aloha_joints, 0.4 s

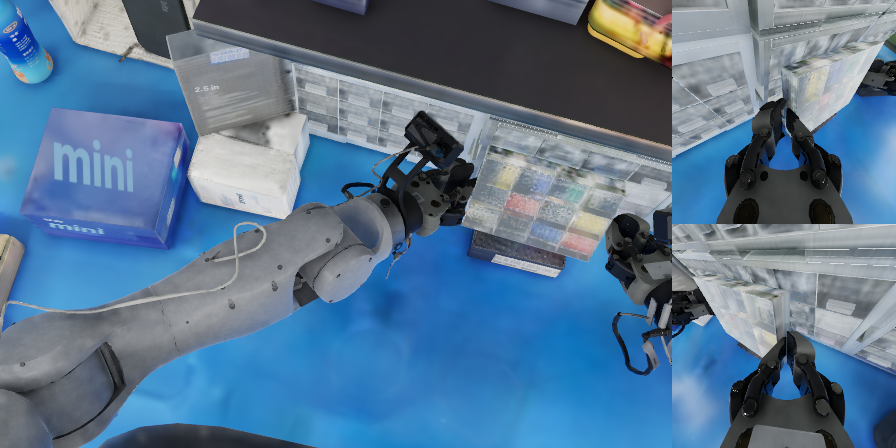R joints -26 -28 5 -75 -5 -17 -5, 582 -293 134, 78 52 -35, 47 -85 -23, 0. L joints 34 -83 -22 -60 30 7 -9, 598 -101 136, 69 -63 -36, -60 -78 21, 0. Camera 183 -21 1004, 34 8 -94, 24 -97 0
[0.586, -1.446, -0.389, -1.043, 0.517, 0.117, -0.152, 0.00, -0.448, -0.494, 0.089, -1.316, -0.083, -0.298, -0.082, 0.00]

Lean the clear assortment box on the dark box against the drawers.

[0.540, -1.526, -0.396, -0.903, 0.504, 0.031, -0.138, 0.00, -0.422, -0.580, 0.094, -1.223, -0.076, -0.351, -0.054, 0.00]
